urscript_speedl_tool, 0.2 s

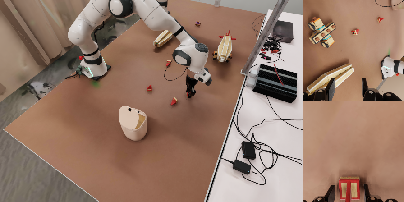R 218 831 714, -2 100 0, 6 0 -100, 48. L 328 482 1341, -56 69 -46, -51 -72 -47, 45. Camera 848, -3 78 62, 100 3 0

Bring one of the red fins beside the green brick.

speedl(in_tool([0.003, 0.002, -0.002, 0.00, 0.00, 0.00]), a=5) # right
rq_move(114) # right
speedl(in_tool([0.000, 0.000, 0.000, 0.00, 0.00, 0.00]), a=5) # left
rq_move(128) # left
